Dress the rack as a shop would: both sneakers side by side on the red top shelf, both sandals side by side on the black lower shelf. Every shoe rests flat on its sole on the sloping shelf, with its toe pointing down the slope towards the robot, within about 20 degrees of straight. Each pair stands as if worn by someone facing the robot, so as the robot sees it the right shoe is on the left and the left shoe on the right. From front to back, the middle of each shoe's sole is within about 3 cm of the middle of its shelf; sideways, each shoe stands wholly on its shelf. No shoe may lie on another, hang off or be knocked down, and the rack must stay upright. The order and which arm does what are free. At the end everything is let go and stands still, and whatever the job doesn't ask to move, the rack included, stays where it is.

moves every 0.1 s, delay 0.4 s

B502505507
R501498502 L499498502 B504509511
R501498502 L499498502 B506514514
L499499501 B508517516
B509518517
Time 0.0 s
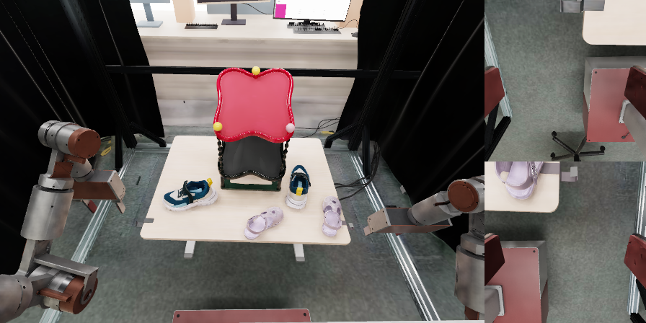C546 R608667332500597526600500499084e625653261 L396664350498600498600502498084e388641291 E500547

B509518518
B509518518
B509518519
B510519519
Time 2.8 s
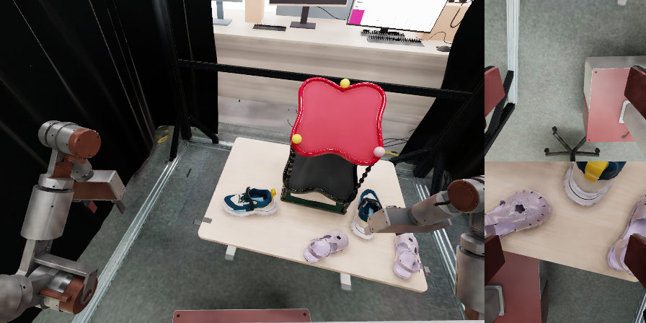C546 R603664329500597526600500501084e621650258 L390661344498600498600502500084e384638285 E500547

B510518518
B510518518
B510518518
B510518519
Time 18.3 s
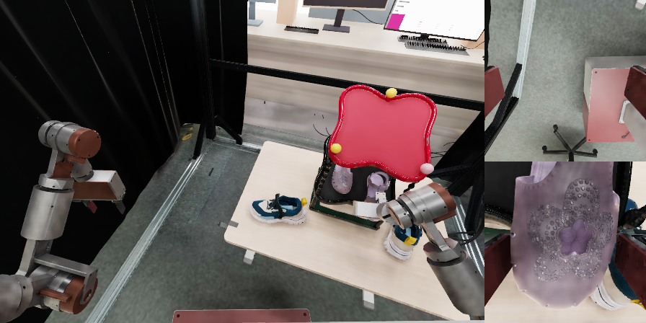C546 R615672362537576553592477468069e636647265 L394661350498600498600502500084e388638291 E500547

hold
hold
hold
R503497507500499499490
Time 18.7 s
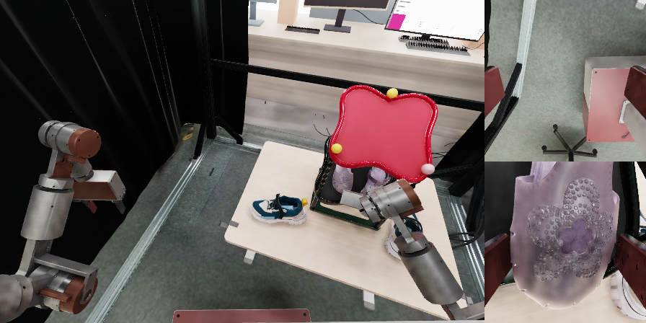C546 R613672369546570554585482451069e626650270 L394661350498600498600502500084e388638291 E500547

R505493515
R508492521
R509492523500499499490
R508496517
R505500510
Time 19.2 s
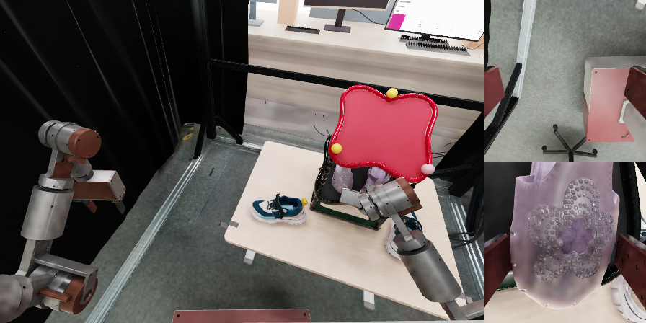C546 R613671371547569555585482451069e626649271 L394661350498600498600502500084e388638291 E500547

R502501504
R501500502
R501500502500500500514
R501500501500500500511
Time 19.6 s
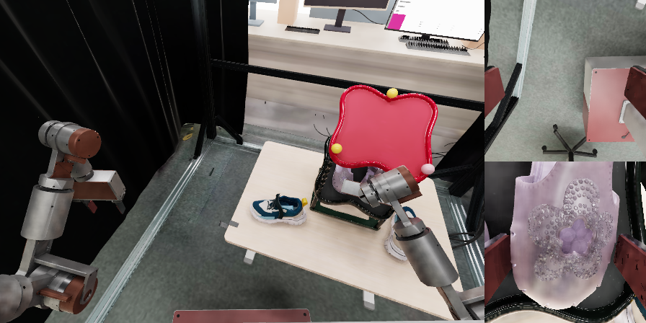C546 R616669378547569555585481452069e626647276 L394661350498600498600502500084e388638291 E500547

R501500500500500500507
hold
hold
hold
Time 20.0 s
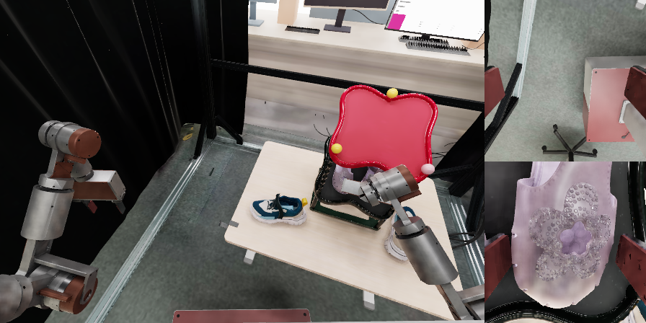C546 R616669379547569555585481452077e626647277 L394661350498600498600502500084e388638291 E500547

R496495495
R493489489499499500500
R490486472492493500500
R488484456486487499500
R500491452481480499500
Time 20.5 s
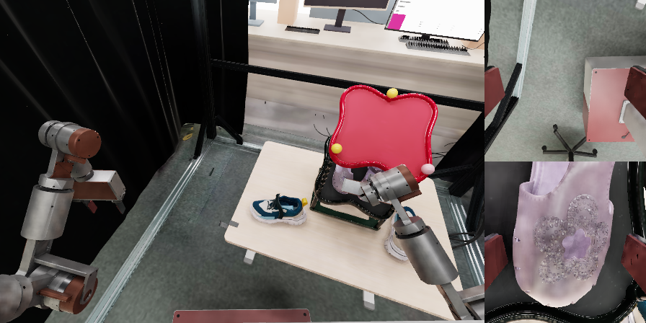C546 R616669379547569555585481452080e626647277 L394661350498600498600502500084e388638291 E500547

R509501451476474499500
R521506460476469498500
R527508469478466498500
R531508478480464499500
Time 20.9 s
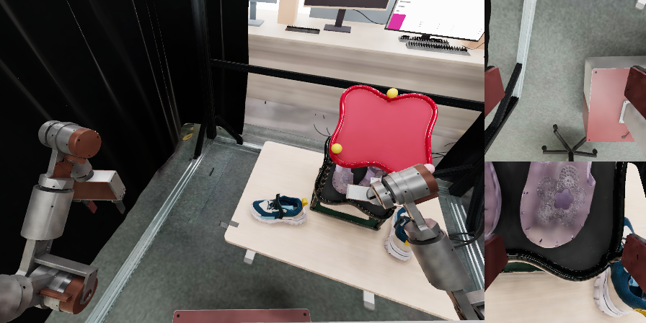C546 R612663366539576551591474469080e631645275 L394661350498600498600502500084e388638291 E500547

R531508484481462499500
R530507490484461500500
R529507493486460501500
R528507496489460502500
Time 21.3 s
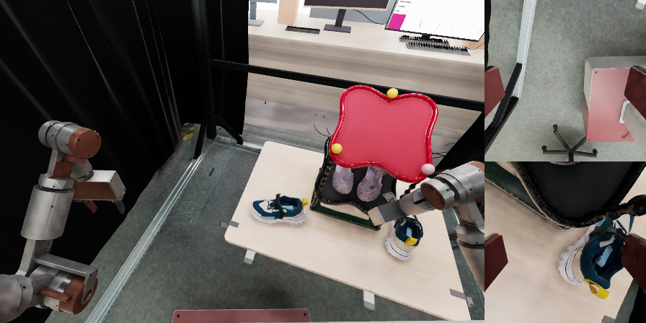C546 R621666351521591537591468526080e649639270 L394661350498600498600502500084e388638291 E500547

R526506497490459503500
R524506498492459504500
R523506500494458505500
R521506500496458506500
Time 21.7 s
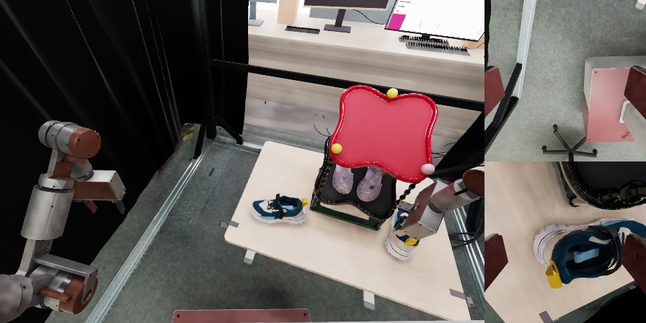C546 R632670346503598522556481580080e666628266 L394661350498600498600502500084e388638291 E500547

R519505501497459507500
R515505502498458507500
R512506503500458508500
R508504504501465508500
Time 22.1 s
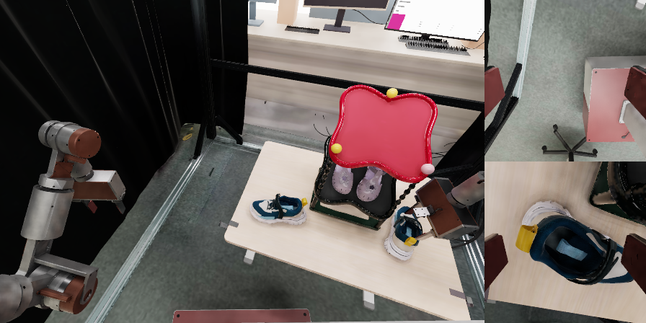C546 R642673346487599507495492600080e674620266 L394661350498600498600502500084e388638291 E500547

R504503503501471507500
R502502502501480504500
R501501502500489502500
R501500501500495501500
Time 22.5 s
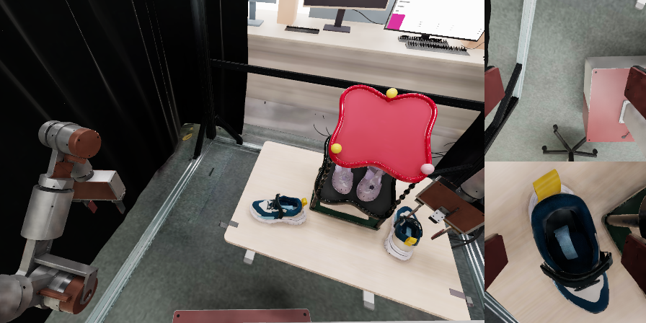C546 R649675347476597494438490578080e675616272 L394661350498600498600502500084e388638291 E500547

hold
hold
hold
R498506499500499500500
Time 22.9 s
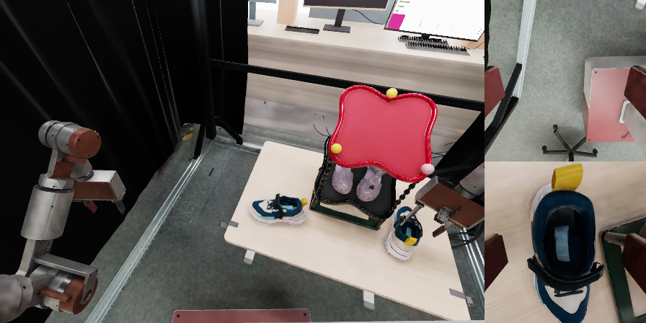C546 R650676348473595488421485559080e674615277 L394661350498600498600502500084e388638291 E500547

R497511498
R494522497501498500500
R491532495
R491531495
R492526496
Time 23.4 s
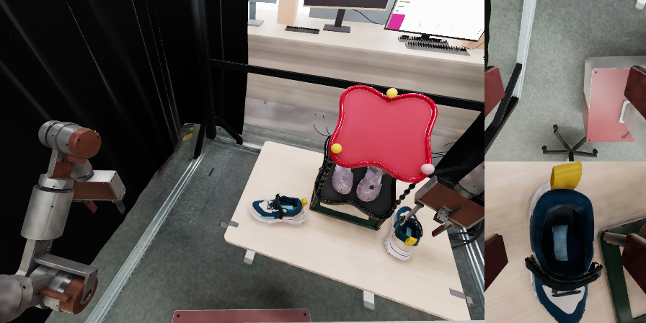C546 R649677348473595488420485558080e673615277 L394661350498600498600502500084e388638291 E500547

R495518497
R497511498
R498505499500499501460
R499502500500499501460
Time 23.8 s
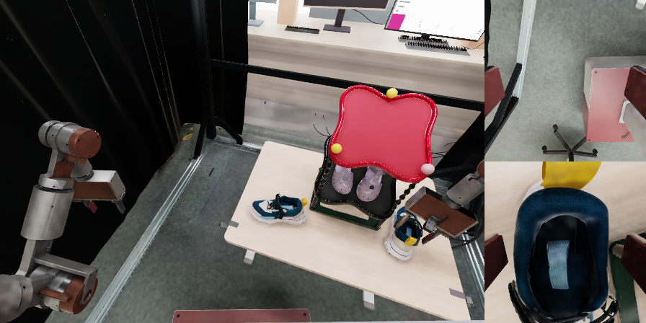C546 R646689346473596488419484557080e671619274 L394661350498600498600502500084e388638291 E500547

R500501500500500500460
R499501500500500500460e503496501
R499500500500500500460e503496501
hold
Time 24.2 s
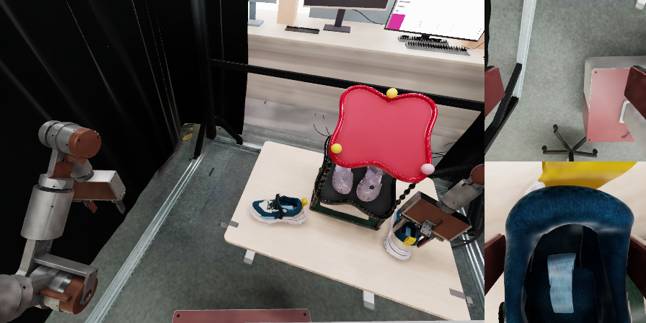C546 R645693345473595488419484557076e670621274 L394661350498600498600502500084e388638291 E500547

hold
hold
R501493499
R502485499
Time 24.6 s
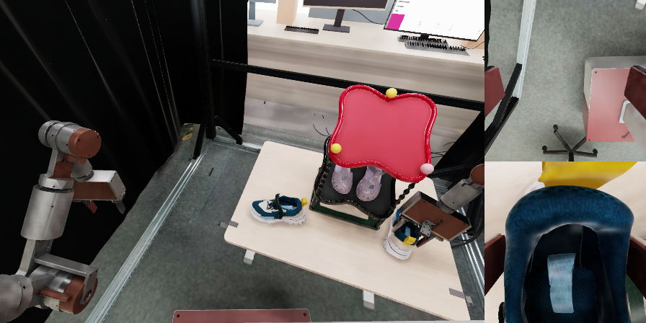C546 R645693346473595488419484556076e671620274 L394661350498600498600502500084e388638291 E500547

R504467498501504499490
R506453497501508498490
R507442497501514497490
R507436498502519495490
R507435500503521494490
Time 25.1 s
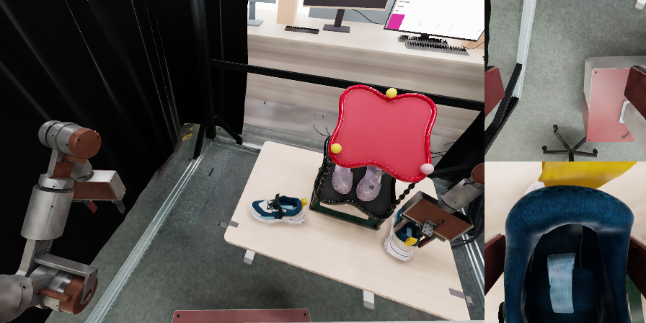C546 R645689344473595487419484557076e672619273 L394661350498600498600502500084e388638291 E500547

R506435501502523493490
R504435502503525493490
R503435504504526494490
R502436506505528495490
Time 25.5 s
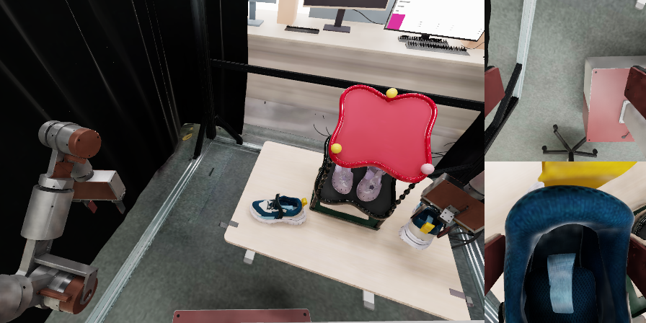C546 R647665344476597495435488575076e678612271 L394661350498600498600502500084e388638291 E500547

R500436507505528495490e491490530
R498438509506529496490e485490538
R494439512508530497490
R490443517510532498490
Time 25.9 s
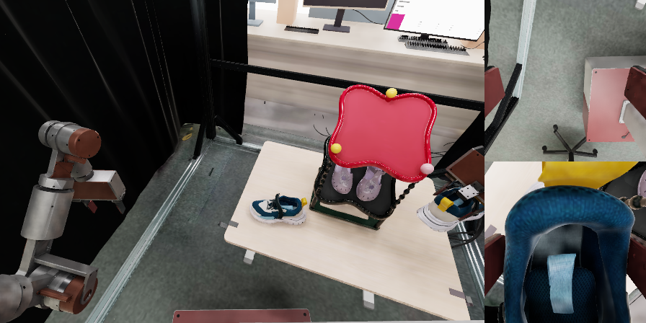C546 R649638345486599507468489594076e680605275 L394661350498600498600502500084e388638291 E500547

R486447521511534499490
R477459529512534501490
R471469536513534503490
R467480541513533504490
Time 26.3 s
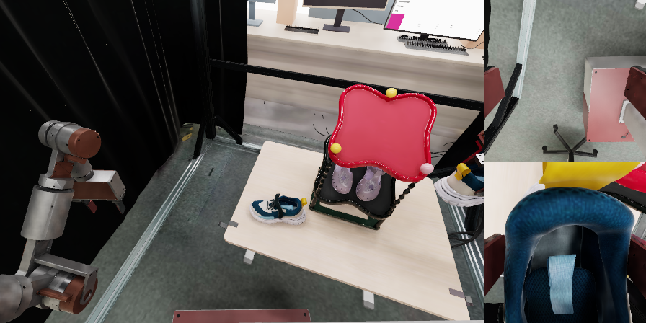C546 R648612348498598520513481597076e675600289 L394661350498600498600502500084e388638291 E500547

R464486543514533505490
R461491543514532506490
R460494544514531506490
R459495544514530507490
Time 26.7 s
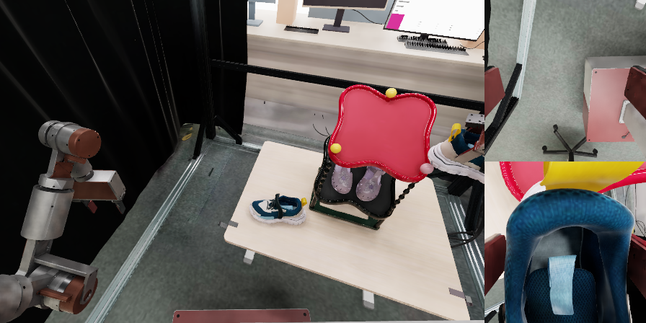C546 R638597361510593535560466572076e661595307 L394661350498600498600502500084e388638291 E500547

R459496544515529508490
R459497544515528508490
R459497543515527508490e434506513
R464497537514523507490
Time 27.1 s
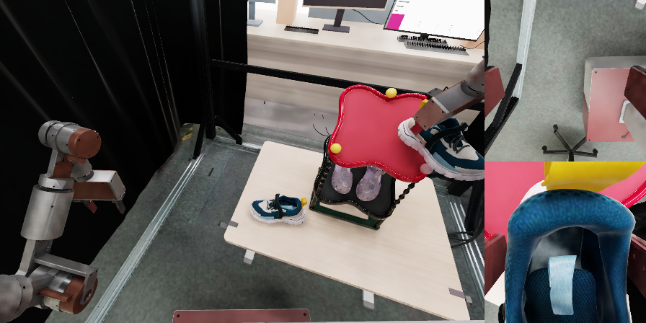C546 R623593379522586546589463527076e637598321 L394661350498600498600502500084e388638291 E500547

R469498531513519506490
R480498521509512504490
R487499513505506503490e471503499
R495499506502503502490e480503498
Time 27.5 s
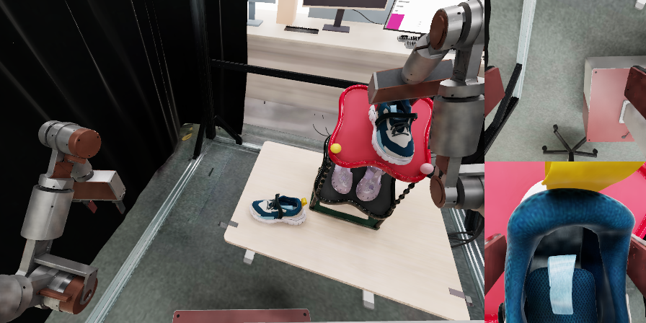C546 R606591397533578553594474480076e612600327 L394661350498600498600502500084e388638291 E500547

R496501501
hold
hold
hold
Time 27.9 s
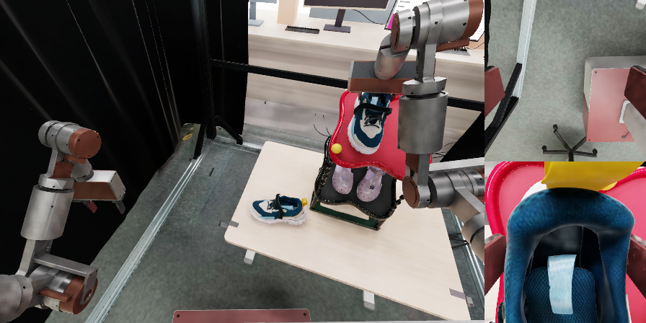C546 R598590405537574556591484461076e600601328 L394661350498600498600502500084e388638291 E500547

R505501501
R509502503499500499490
R508508505
R505512507e491510495
R503510505e487510494
R500506503
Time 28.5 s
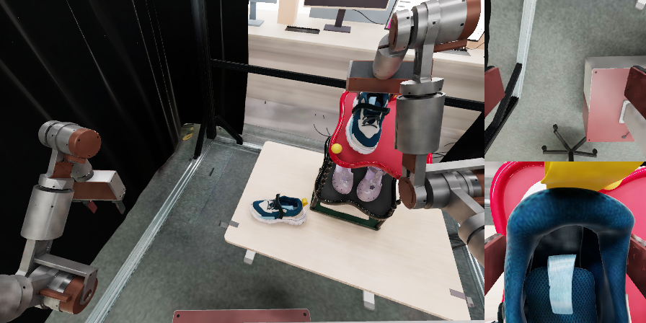C546 R599591405537574556591484461076e598602327 L394661350498600498600502500084e388638291 E500547

R500503502
R500502501
R500501501500500500514e490504497
R500501501500500500508e488504497
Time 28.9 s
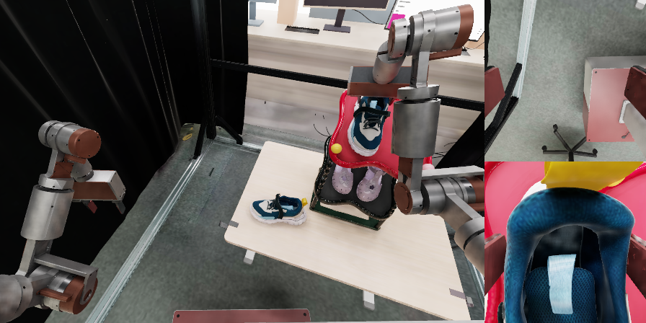C546 R601595408538575555591483461076e596604326 L394661350498600498600502500084e388638291 E500547

R499502500500500501506
hold
hold
hold
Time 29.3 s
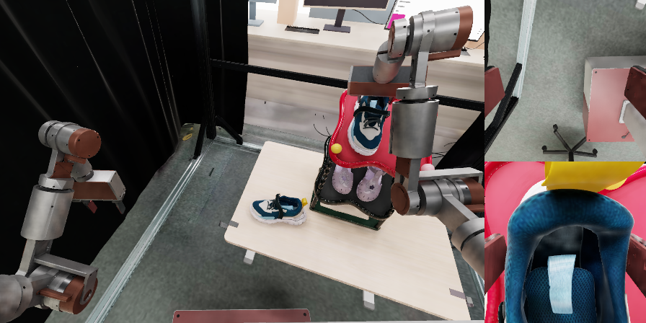C546 R602595408538575555591483461081e594605325 L394661350498600498600502500084e388638291 E500547

hold
R497494495
R494489491
R482485480499503501500
R472482471498506503500e470487503
R463499466498513507500e459495496
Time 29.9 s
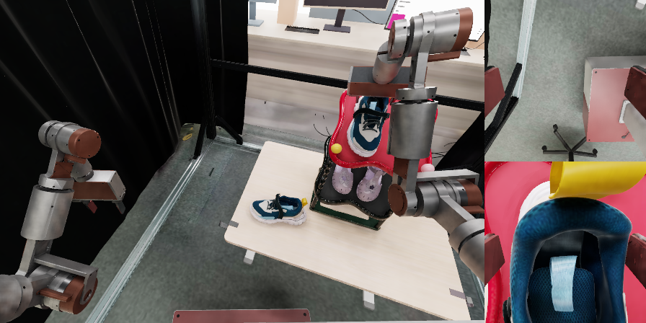C546 R601595408537575555591483461084e592605325 L394661350498600498600502500084e388638291 E500547

R458519464498519511500
R460536470498520512500
R464546476498520512500
R467552480498520511500
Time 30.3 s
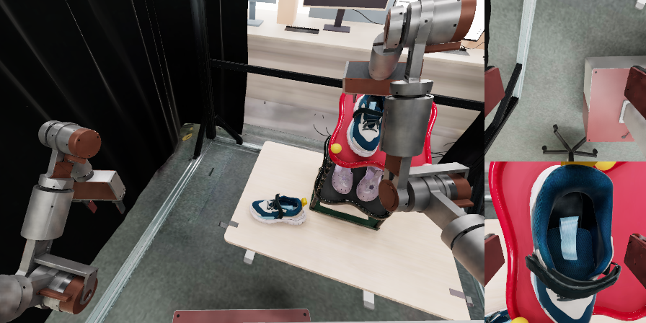C546 R593590398539577551588486454084e585602325 L394661350498600498600502500084e388638291 E500547

R468554482498520510500
R470556484498520509500
R471557486498520509500
R472558488497519508500e493517483
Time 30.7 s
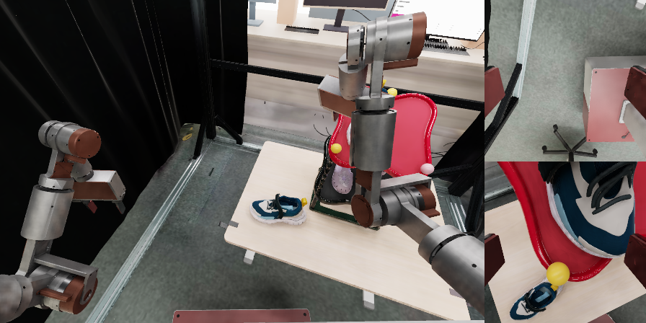C546 R578605386538585537571499430084e570607318 L394661350498600498600502500084e388638291 E500547

R473559489497518507500e500516487
R477559491497518506500
R476560491497518506500
R475560491497517506500
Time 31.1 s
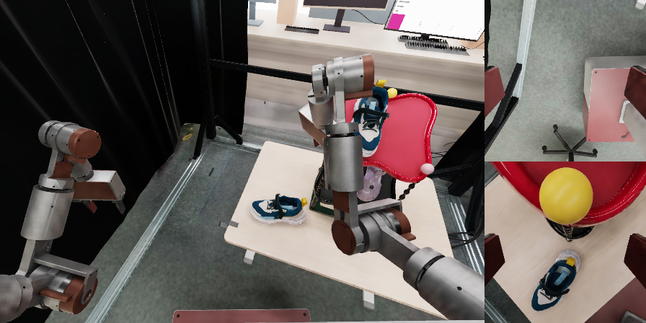C546 R565628380535591523546505411084e560615308 L394661350498600498600502500084e388638291 E500547

R476559492497517505500e502506495
R480549493497515504500e508504502
R486540495497512503500
R490527497498508502500
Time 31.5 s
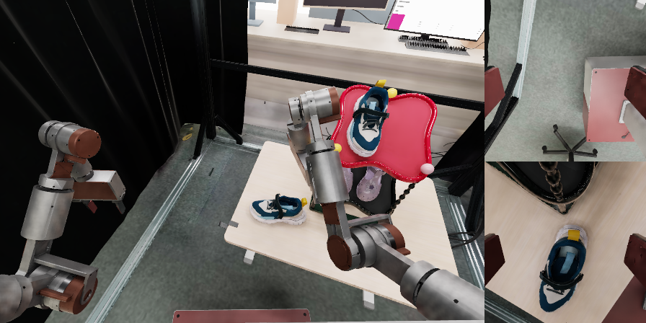C546 R556653376531595510518505402084e558620302 L394661350498600498600502500084e388638291 E500547

R493517498499505501500
R497508499e506501504
R499502500e507501504
hold
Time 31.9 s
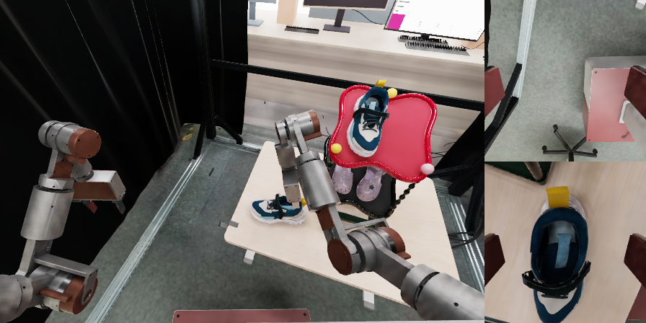C546 R548673373527596500497501400084e559621301 L394661350498600498600502500084e388638291 E500547

hold
hold
hold
R501505501
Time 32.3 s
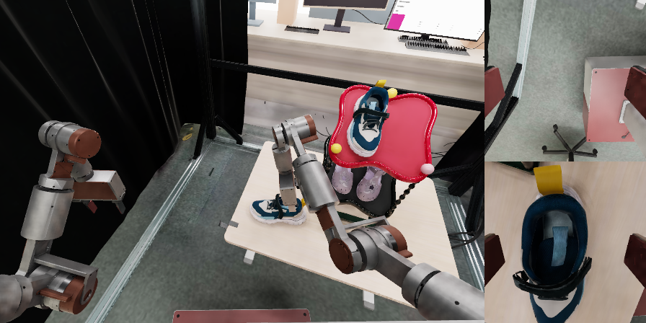C546 R546677373526597499494500400084e560621302 L394661350498600498600502500084e388638291 E500547

R502510503
R505522504
R507532504e515506503
R508530502e516507503
R508525501
R505516500
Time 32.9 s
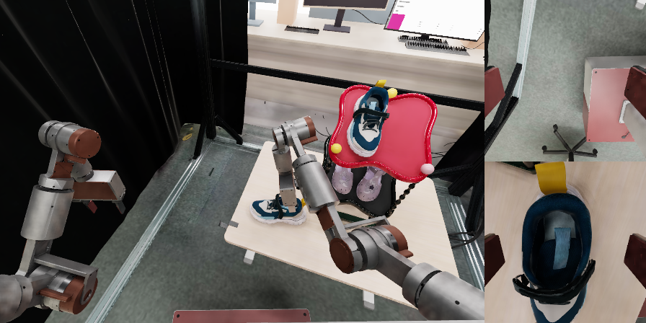C546 R547679374526596499494501400084e560622302 L394661350498600498600502500084e388638291 E500547

R503511499
R501506499500500501460
R500502500500500501460
R501501500499500500460e506499504
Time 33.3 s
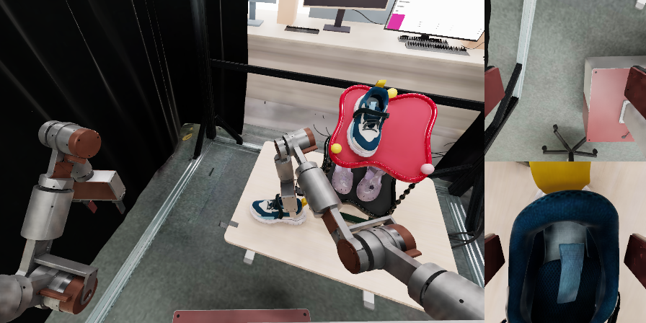C546 R550691375526597499494500400084e565624303 L394661350498600498600502500084e388638291 E500547

R500500500499500500460e505499504
R501500500500500500460
hold
hold
